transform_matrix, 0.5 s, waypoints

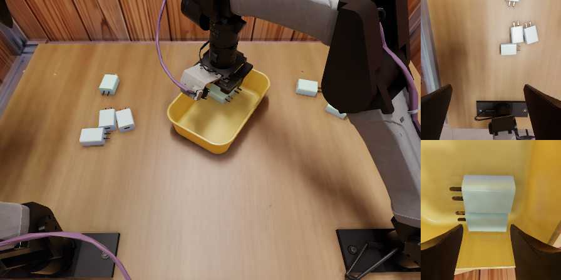R 399 -16 38, 2 1 -100, 61 79 2, 57. L 267 356 298, 45 0 -90, -1 -100 -1, 87. Camera -59 40 504, 51 -1 -86, -2 -100 1
right matrix: -0.789 0.614 0.022 0.399 0.614 0.789 0.010 -0.016 -0.011 0.021 -1.000 0.038; gripper: 0.057
left matrix: 0.895 -0.006 0.445 0.267 -0.008 -1.000 0.003 0.356 0.445 -0.006 -0.895 0.298; gripper: 0.087

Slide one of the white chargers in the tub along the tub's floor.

right matrix: -0.788 0.616 0.009 0.394 0.616 0.788 -0.001 -0.011 -0.008 0.005 -1.000 0.026; gripper: 0.054
left matrix: 0.895 -0.006 0.446 0.267 -0.008 -1.000 0.003 0.356 0.445 -0.006 -0.895 0.298
